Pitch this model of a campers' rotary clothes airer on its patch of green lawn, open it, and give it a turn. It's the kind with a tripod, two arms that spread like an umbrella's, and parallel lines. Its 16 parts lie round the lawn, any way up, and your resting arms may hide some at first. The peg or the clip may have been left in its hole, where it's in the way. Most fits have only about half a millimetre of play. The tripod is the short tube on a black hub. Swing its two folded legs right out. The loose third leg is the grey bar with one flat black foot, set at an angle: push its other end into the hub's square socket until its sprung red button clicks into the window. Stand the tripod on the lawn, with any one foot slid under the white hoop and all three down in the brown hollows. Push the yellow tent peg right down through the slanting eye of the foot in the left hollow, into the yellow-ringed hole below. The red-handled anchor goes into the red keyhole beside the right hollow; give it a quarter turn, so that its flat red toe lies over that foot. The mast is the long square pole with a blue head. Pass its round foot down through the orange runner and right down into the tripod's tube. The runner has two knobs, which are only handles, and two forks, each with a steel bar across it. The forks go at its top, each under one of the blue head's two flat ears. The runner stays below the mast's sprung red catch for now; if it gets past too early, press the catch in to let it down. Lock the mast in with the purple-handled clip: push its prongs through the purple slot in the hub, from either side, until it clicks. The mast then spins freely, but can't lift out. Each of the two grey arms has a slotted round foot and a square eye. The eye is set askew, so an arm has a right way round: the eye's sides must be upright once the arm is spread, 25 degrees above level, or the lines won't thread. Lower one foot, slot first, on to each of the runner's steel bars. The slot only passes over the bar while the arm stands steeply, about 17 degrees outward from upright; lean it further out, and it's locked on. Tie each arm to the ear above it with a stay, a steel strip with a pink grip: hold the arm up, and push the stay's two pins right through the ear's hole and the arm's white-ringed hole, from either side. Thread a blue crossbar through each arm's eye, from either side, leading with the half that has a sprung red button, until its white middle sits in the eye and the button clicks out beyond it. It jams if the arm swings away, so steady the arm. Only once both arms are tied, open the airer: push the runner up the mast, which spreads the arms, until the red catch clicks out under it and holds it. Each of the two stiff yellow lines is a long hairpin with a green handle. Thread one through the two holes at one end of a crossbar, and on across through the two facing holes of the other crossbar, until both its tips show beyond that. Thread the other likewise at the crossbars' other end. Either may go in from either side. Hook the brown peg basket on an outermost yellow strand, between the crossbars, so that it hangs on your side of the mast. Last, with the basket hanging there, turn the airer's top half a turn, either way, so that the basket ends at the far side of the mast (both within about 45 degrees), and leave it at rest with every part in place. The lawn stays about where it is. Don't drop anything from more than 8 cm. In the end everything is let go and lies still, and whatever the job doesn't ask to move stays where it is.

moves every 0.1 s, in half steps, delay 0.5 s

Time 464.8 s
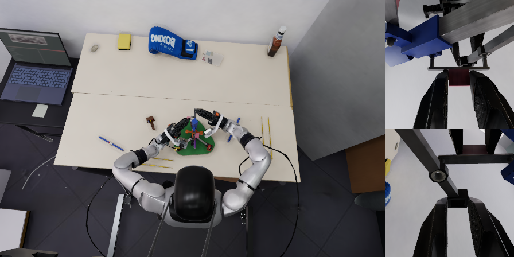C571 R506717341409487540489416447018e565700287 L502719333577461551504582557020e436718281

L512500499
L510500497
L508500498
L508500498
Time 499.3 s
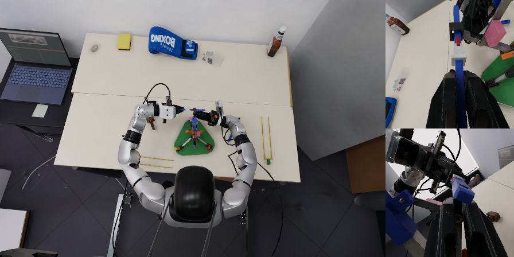C571 R505721339404477517502555584008e558718288 L496719343586544525498552415007e442710289

L518486501
L516486501
L516486501
L516486501
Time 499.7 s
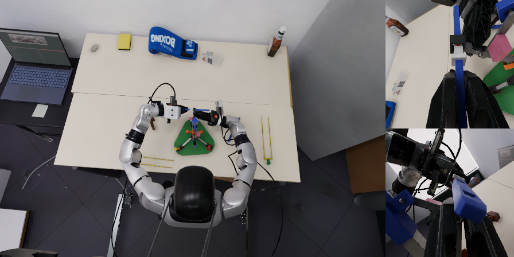C571 R505721340404477517502555584008e558718288 L499719343586545525498552415007e443710290

L512486501
L510486499
L510486499
L510486499
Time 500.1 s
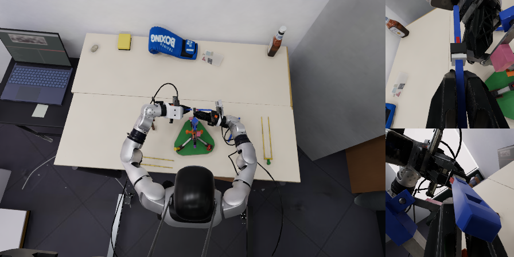C571 R505721340404477517502555584008e558718288 L502719343586545526498552415007e444710290

L510486499
L510486499
L510486499
L508486500
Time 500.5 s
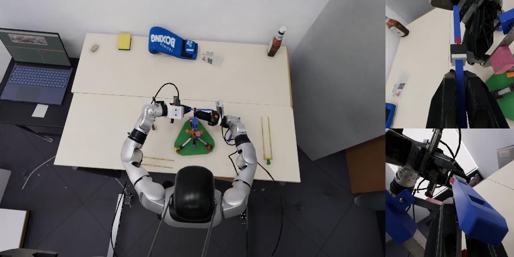C571 R505721340404478518503555584007e558718288 L502719343585545526498552415007e444710290

L506488500
L504488500
L504488500
L504490500
L506490500
L506490500
L504490500
